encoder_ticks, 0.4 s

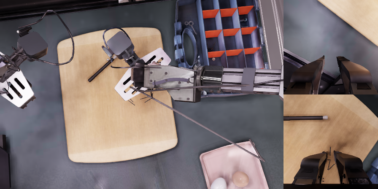R joints -18 32 -4 -16 51 47, 200 9 36, 26 14 -96, 56 -82 3, 11. L joints 45 -14 38 2 64 7, 194 293 123, 0 0 -100, -82 -57 0, 21. Camera 14 24 888, 15 -2 -99, -14 -99 0
1847,2407,2004,1862,2629,2587,11,2562,1887,2484,2072,2776,2129,21

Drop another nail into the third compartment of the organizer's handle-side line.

1850,2415,2010,1855,2612,2595,12,2562,1887,2484,2072,2776,2129,22
